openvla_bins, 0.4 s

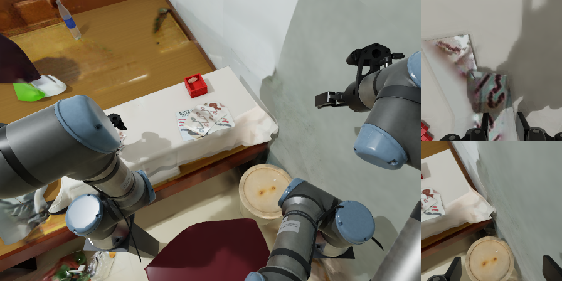R 341 -98 670, 0 2 100, 100 2 0, 87. L -427 48 1075, 1 51 86, 73 58 -36, 33. Camera 963, -2 -51 -86

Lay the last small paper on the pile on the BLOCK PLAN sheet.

128 128 128 128 128 128 254 128 128 128 128 128 128 0
